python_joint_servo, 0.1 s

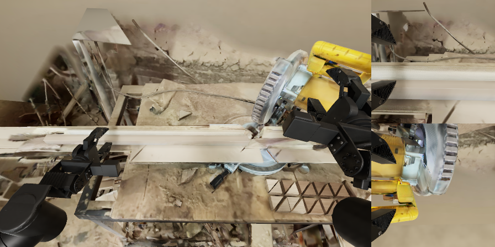R joints -74 -47 63 -132 31 64 43, 603 -90 472, 95 27 -16, 18 -3 98, 74. L joints 59 37 39 -148 -38 36 -23, 354 503 186, 85 33 -40, -36 -18 -92, 61. Camera 131 48 749, 57 29 -77, 45 -89 0
right.servo_j([-1.298, -0.819, 1.096, -2.312, 0.544, 1.121, 0.756])
right.gripper.move(0.074)
left.servo_j([1.038, 0.646, 0.674, -2.584, -0.671, 0.635, -0.395])
left.gripper.move(0.061)

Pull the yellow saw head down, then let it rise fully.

right.servo_j([-1.346, -0.832, 1.056, -2.215, 0.523, 1.076, 0.760])
right.gripper.move(0.075)
left.gripper.move(0.062)
